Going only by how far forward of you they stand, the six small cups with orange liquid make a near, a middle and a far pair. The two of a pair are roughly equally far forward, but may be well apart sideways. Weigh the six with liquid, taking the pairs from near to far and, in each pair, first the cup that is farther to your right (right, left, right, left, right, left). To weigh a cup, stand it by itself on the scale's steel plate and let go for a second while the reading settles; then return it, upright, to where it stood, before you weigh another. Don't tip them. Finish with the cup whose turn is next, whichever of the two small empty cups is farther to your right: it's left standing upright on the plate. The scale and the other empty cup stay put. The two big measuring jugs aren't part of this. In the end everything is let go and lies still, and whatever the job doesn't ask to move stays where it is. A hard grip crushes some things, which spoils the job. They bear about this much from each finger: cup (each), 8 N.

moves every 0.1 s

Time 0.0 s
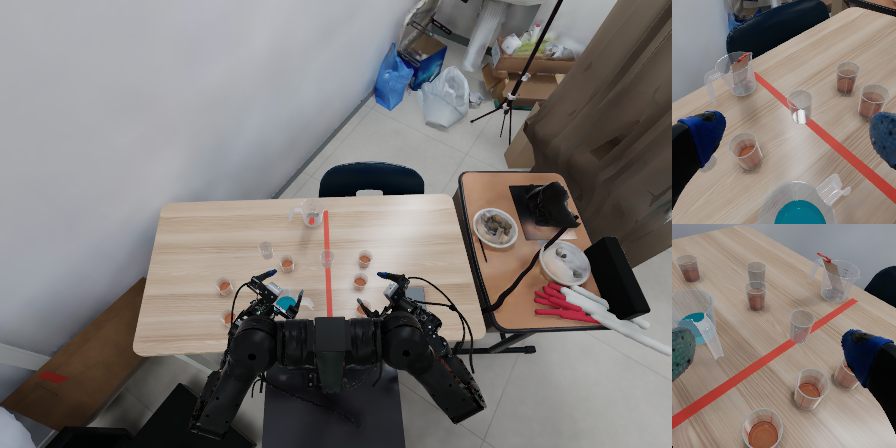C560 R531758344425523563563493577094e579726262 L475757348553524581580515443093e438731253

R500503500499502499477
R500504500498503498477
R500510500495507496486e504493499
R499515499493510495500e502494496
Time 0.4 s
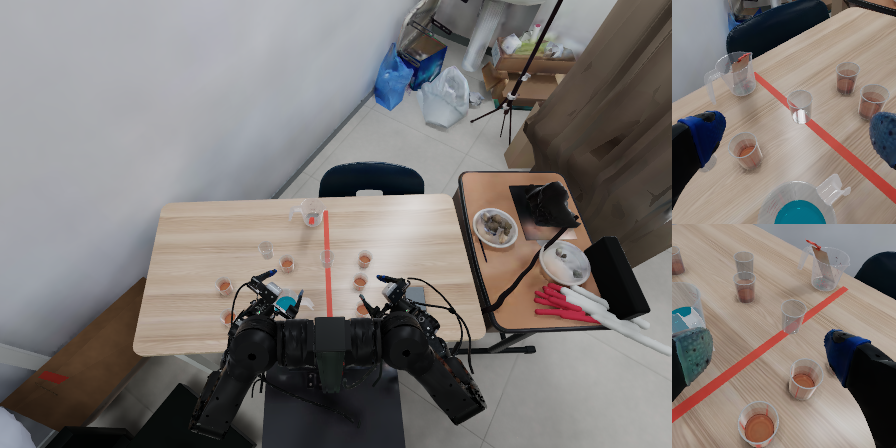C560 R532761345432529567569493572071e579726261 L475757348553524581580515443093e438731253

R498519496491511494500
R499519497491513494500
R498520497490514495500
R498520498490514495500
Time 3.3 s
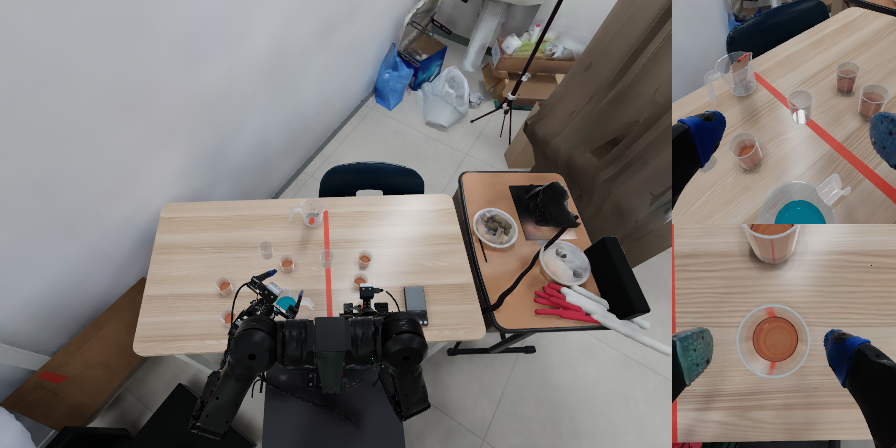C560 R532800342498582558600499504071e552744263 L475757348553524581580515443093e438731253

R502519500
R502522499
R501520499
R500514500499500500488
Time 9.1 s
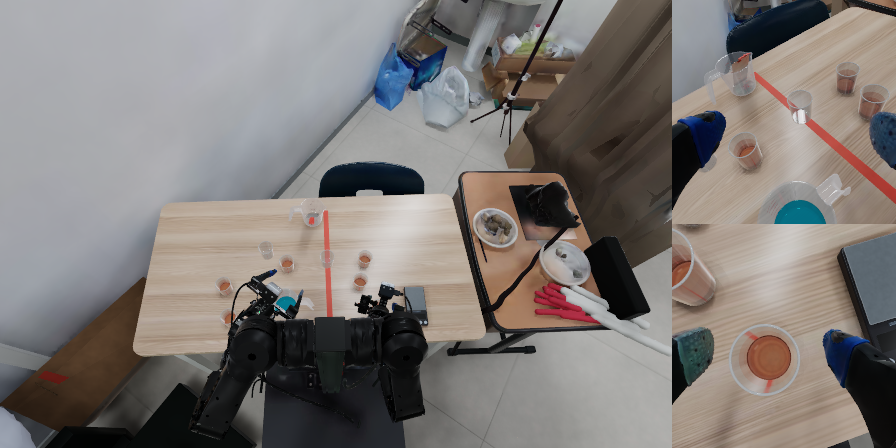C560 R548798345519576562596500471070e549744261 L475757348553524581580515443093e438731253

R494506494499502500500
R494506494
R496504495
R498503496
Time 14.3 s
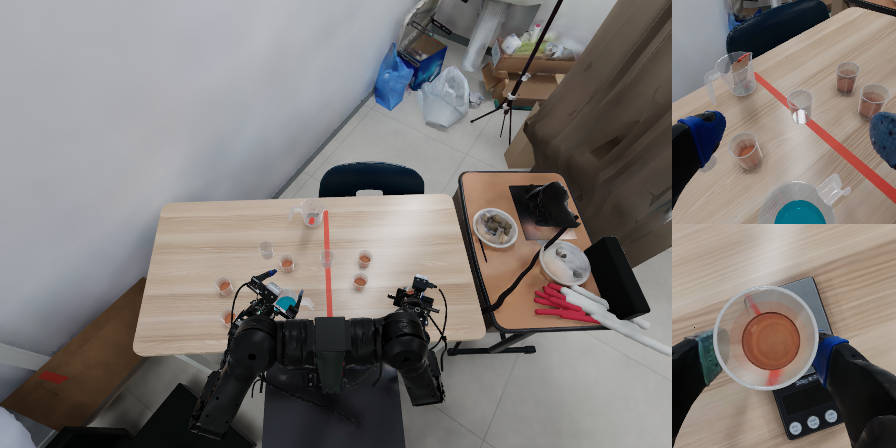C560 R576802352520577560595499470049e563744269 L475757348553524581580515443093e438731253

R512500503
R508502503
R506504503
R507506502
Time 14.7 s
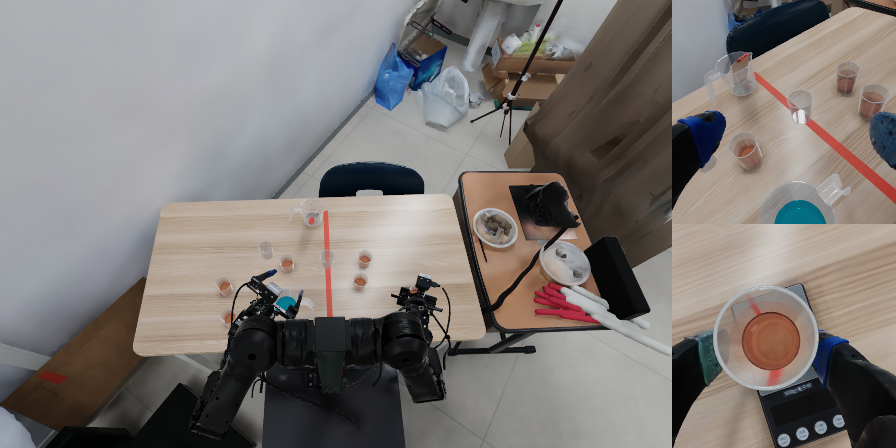C560 R579803353520577560595499470049e564744271 L475757348553524581580515443093e438731253

R506506502
R506506502
R505504502
R503502501
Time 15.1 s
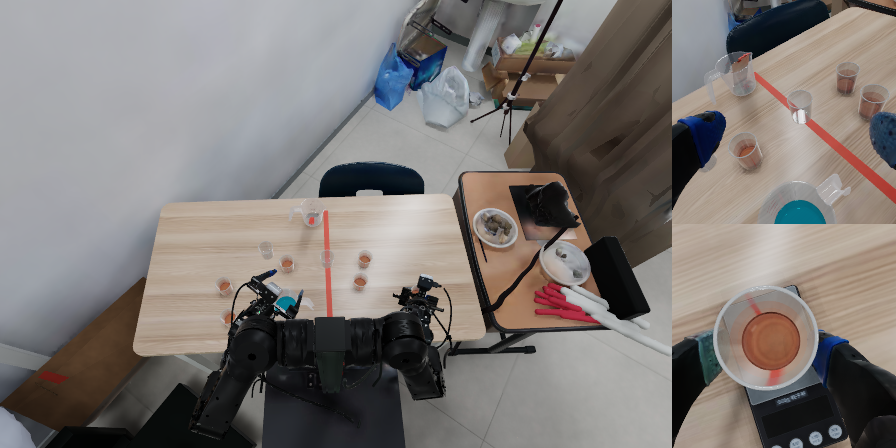C560 R581805354520577560595499469049e564745272 L475757348553524581580515443093e438731253

hold
hold
hold
R501499500501500500523
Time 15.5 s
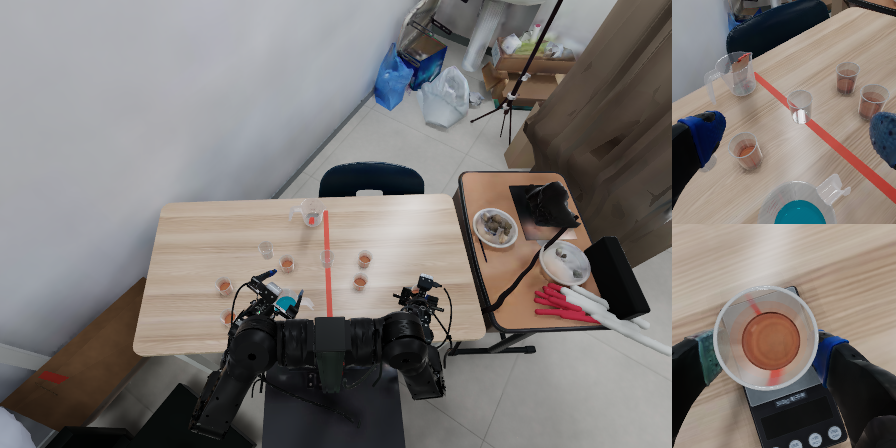C560 R581805354520577561595499469054e564745273 L475757348553524581580515443093e438731253

R500499500501500500523
R501500499500500500514
hold
hold
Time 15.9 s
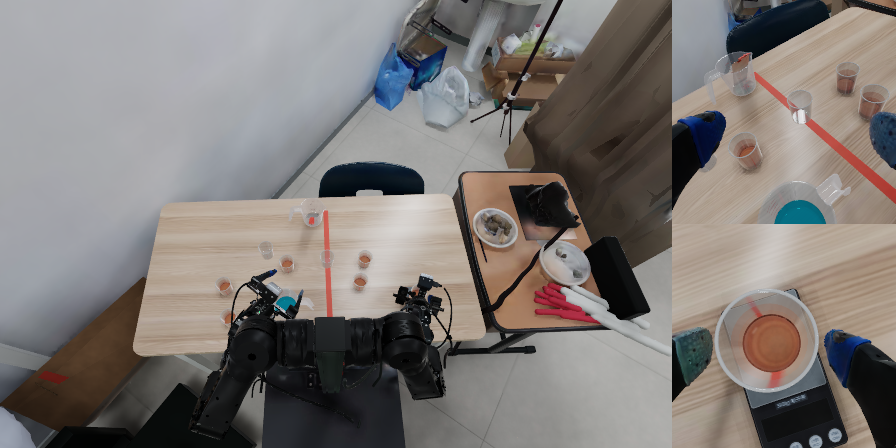C560 R581805354520576561595499470072e564745273 L475757348553524581580515443093e438731253

hold
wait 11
R499500500500500500476
R500500500500500500476
R500500500500500500486
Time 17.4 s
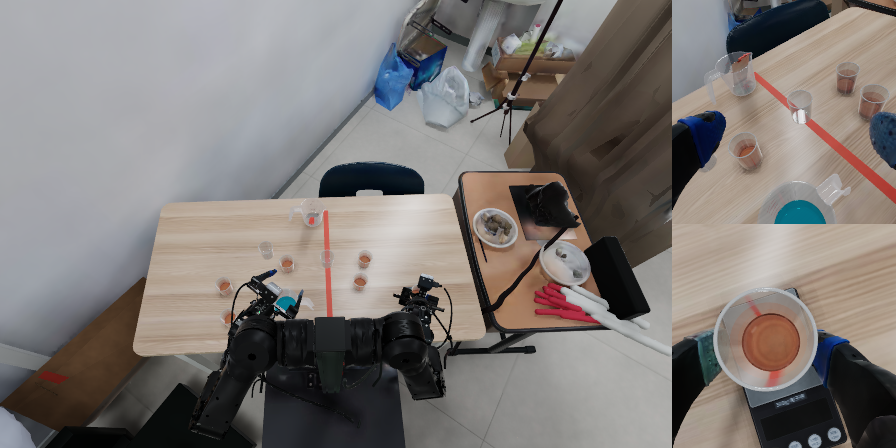C560 R581805354520577561595499470050e564744272 L475757348553524581580515443093e438731253

hold
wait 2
R496494499
R493489497
R480488496500495500500
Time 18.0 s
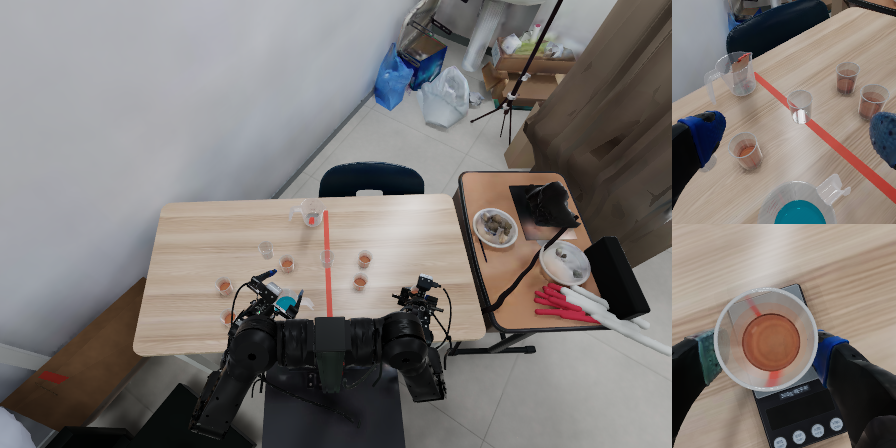C560 R579803353519577561596499470050e564744271 L475757348553524581580515443093e438731253

R469491494501492500500
R471495494500492500500
R469499494500492501500
R466499495501491500500
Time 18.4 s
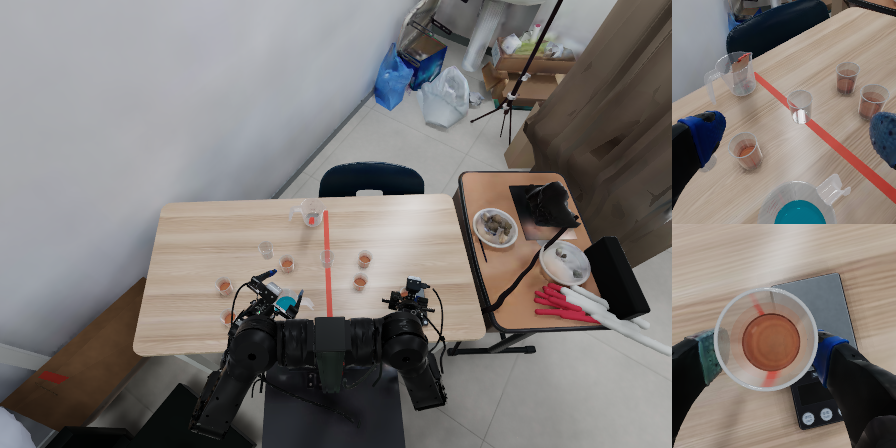C560 R568801351513577563598499481050e563742267 L475757348553524581580515443093e438731253

R459501493500490501500
R471501495500494500500
R473501496501494500500
R468503495501492500500
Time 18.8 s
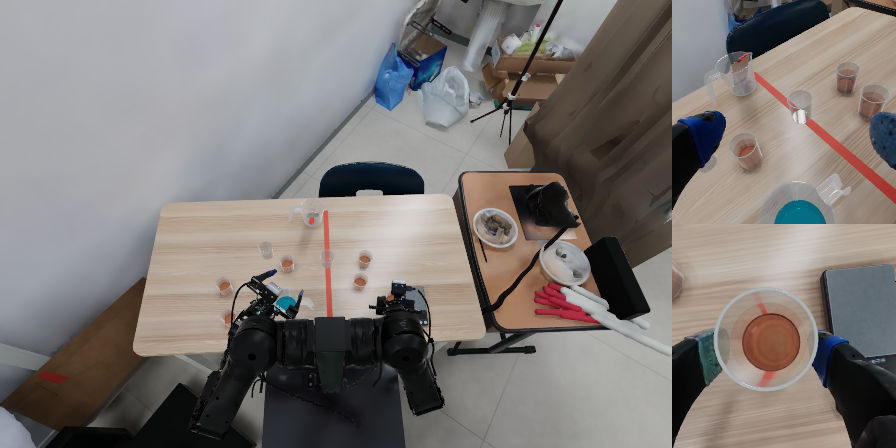C560 R556802348506577564600499492050e561742265 L475757348553524581580515443093e438731253

R460504493500490501500
R472502495500493501500
R474503496500494501500
R474504496501493500500
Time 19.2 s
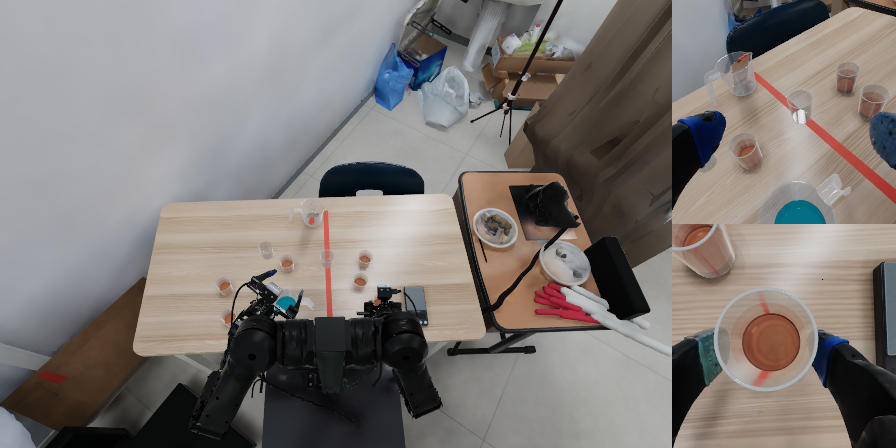C560 R545803345499577564600499502050e559742264 L475757348553524581580515443093e438731253

R471505496501493501500
R478504496500494500500
R482504497500496500500
R487505499
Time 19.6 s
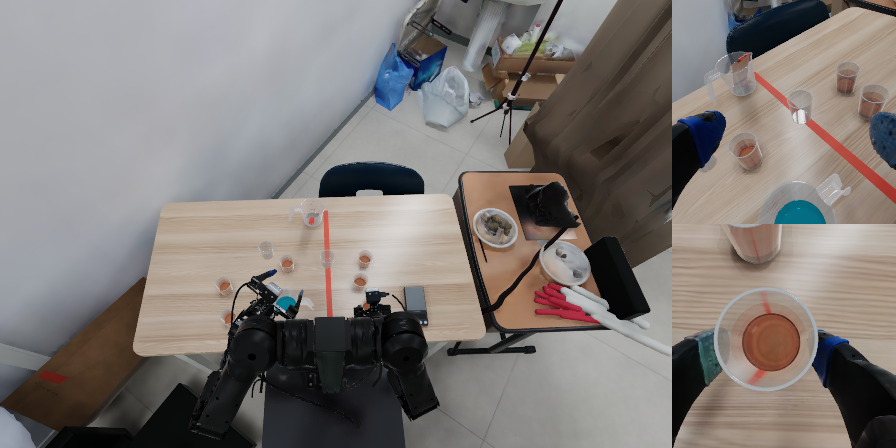C560 R537805343494577563600500510050e558743264 L475757348553524581580515443093e438731253

R491506500500498500500
R493506501
R494505502
R493505501
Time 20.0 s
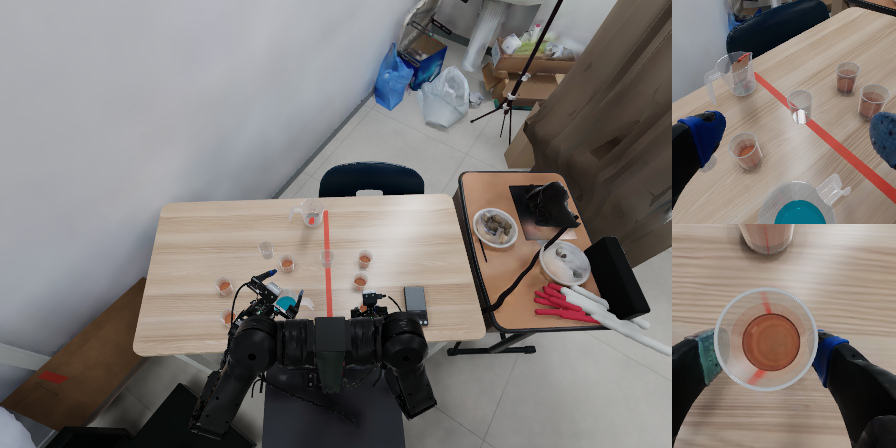C560 R535808342494577563599500511050e556744264 L475757348553524581580515443093e438731253

R493504501501498500500
R493504501
R495502502
R497501502
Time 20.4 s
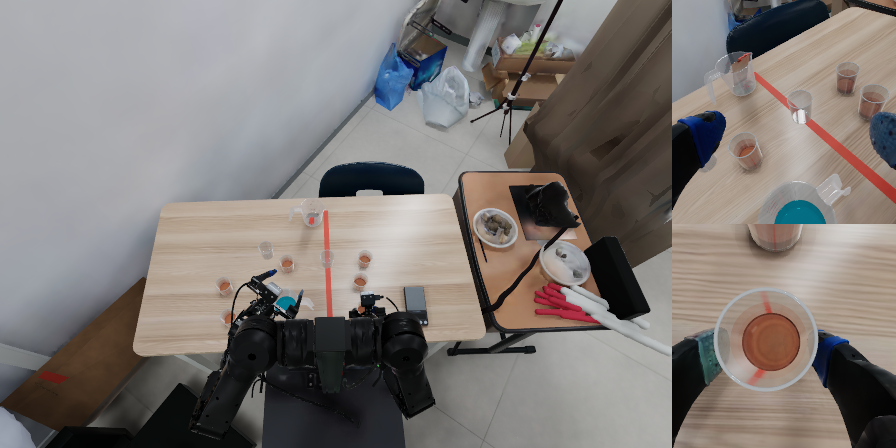C560 R533809342493577563599499512050e556744264 L475757348553524581580515443093e438731253

R498500502
R498500502
R498500501
R498500501
R498500501
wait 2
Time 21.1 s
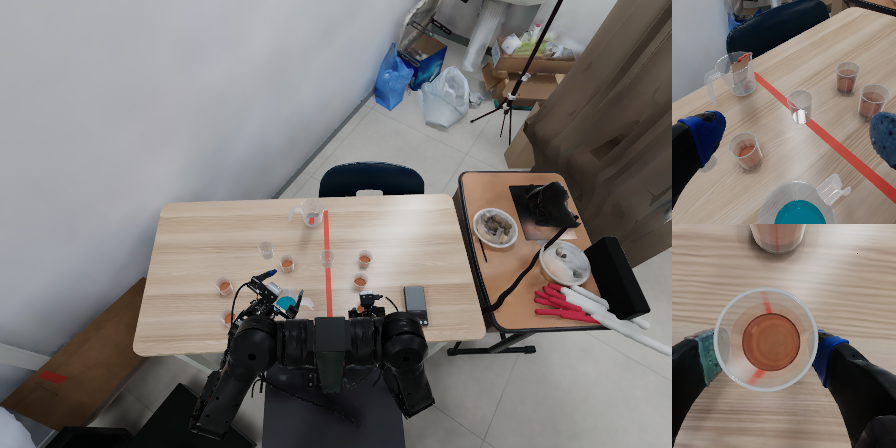C560 R533809342493577564599499512050e555744265 L475757348553524581580515443093e438731253

hold
hold
R500500500500500500521 L496503499499499500477
R500500500500500500521 L492506499497497501477
R500495497500500500513 L483514496493493502487
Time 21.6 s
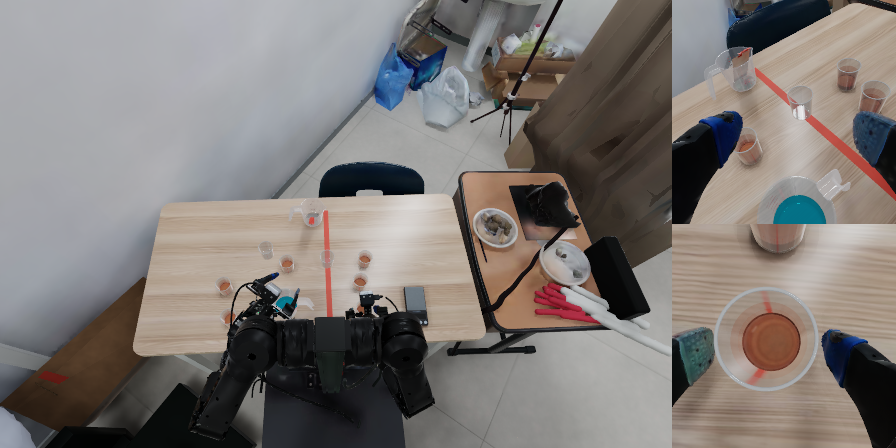C560 R533809342492577563599499512069e556744264 L474758347552527581581514444071e438731253

R500491494 L474519495491491503500
R501482486 L469522495490489503500
R504477478 L468523495490488504500
R503481481 L477517495492491503500
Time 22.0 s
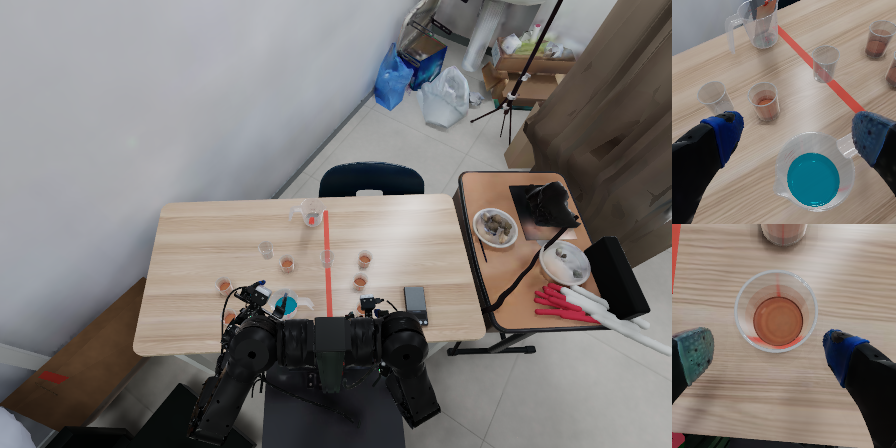C560 R532803336492577563599500513070e558740259 L463766345539539583588511454070e438728250

R504480481501501500500 L477517495492491502500
R505475478 L473519495491490501500
R505478478 L475519495492490501500
R505482484 L474519495491490501500
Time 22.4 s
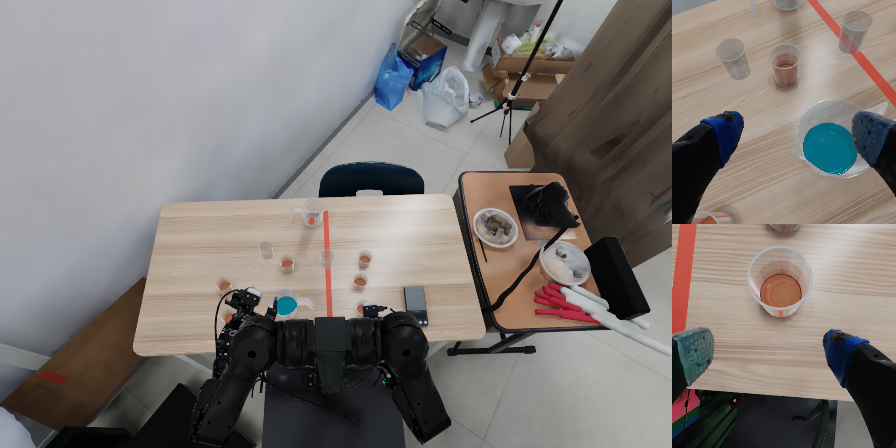C560 R533795328492577563599501512070e560733252 L454773343528549582593508464070e439728249

R506485488 L471521494490489501500
R506489491 L476516496492491502500
R506495501 L476517495492491501500
R507499509 L472519495491489500500
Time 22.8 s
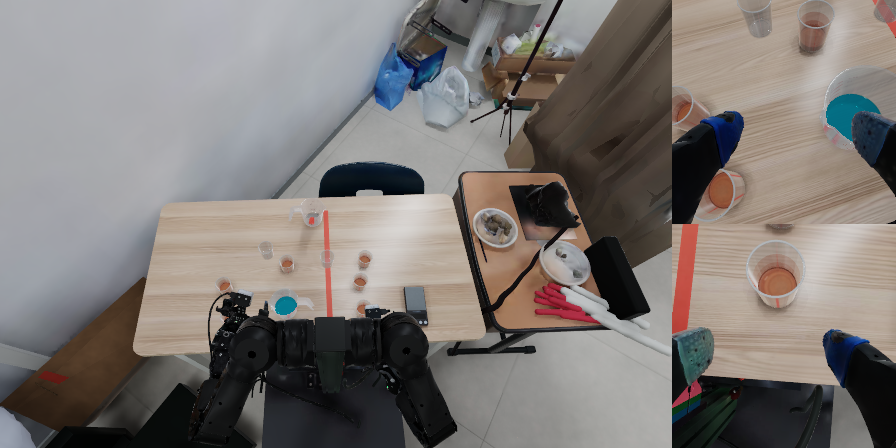C560 R535792326492577563599500512070e562730250 L444781341517560578597504475070e439728250

R506500510 L475517496492490500500
R506501520 L476516497493491500500
R507504528 L473519496492489500500
R507501529 L475517496493490500500
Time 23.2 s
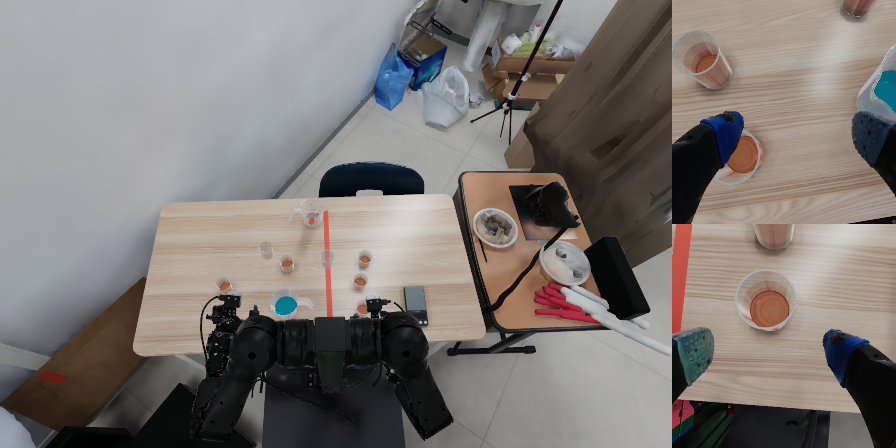C560 R536793335492577564599500512070e562735255 L434788338507568573599501489070e439730251

R506501522 L477516496494492500500
R504503516 L478516496494493500500
R505502516 L478515496494493500500
R504502513 L482512498495494500500
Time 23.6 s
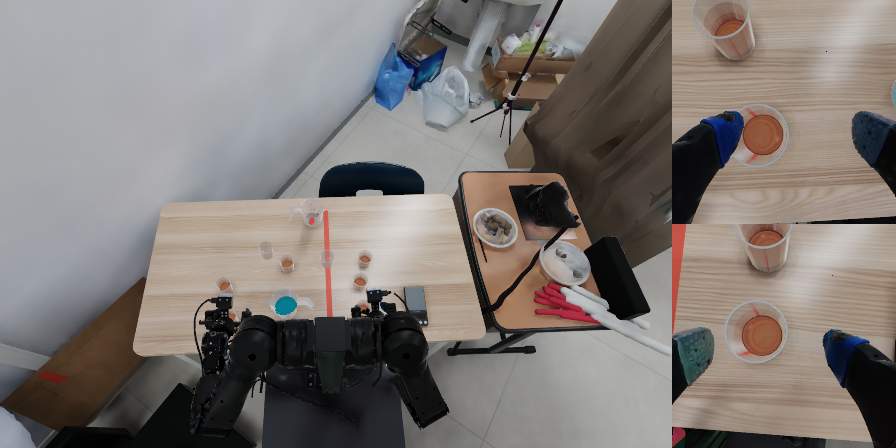C560 R537794341492577564599500512070e562739259 L427795336502574567600500498070e438732254

R504501508 L488507499497496500500
R503500503 L491506500
R502500501 L492507499499499500500
L492507499
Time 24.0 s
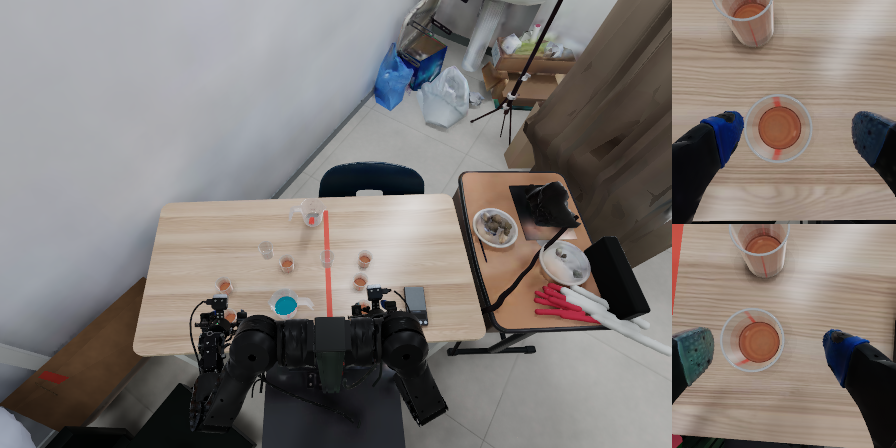C560 R537794342492576564599500512070e562740261 L423797336499576565600500502070e438733255

R502500501 L494505499499499500500
L494505500
L494505500
L494505500499499500500
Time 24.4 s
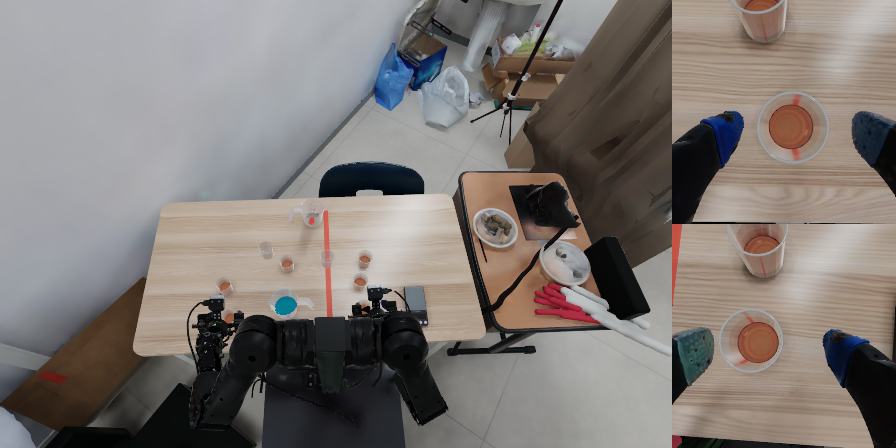C560 R537794342493576564599500512070e562740261 L420799335497576565600500504070e437734256

L497504499
L499502500
hold
hold
